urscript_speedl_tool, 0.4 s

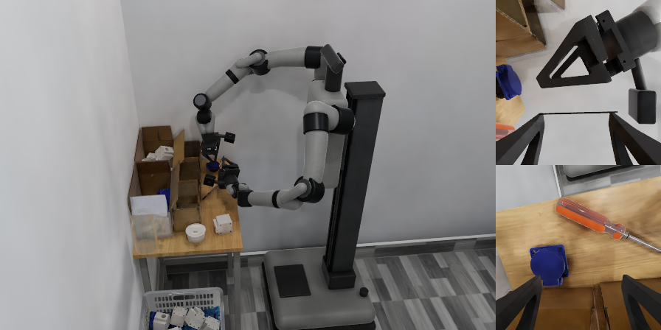R -143 1133 1720, 20 98 8, -8 10 -99, 66. L -103 1117 1631, -34 -15 93, 26 -96 -6, 56. Camera 1247, 0 56 83, 100 0 0

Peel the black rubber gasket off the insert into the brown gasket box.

speedl(in_tool([0.069, 0.108, -0.095, -0.27, 0.44, 0.34]), a=5) # right
rq_move(63) # right
speedl(in_tool([0.000, 0.000, 0.000, 0.00, 0.00, 0.00]), a=5) # left
rq_move(104) # left
